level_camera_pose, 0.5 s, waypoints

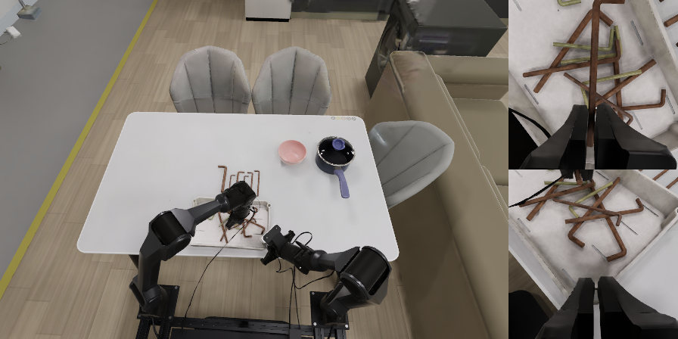R 51 992 341, -48 72 50, 72 0 70, 2. L -55 963 421, -10 99 6, 58 1 81, 5. Camera 1045, 0 83 56, 100 0 0
R513748335452572550572500570002 L486741355490599506558501581005

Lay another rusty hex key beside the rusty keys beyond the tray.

R513748335452573549572500570003 L501742377504598521594489531000
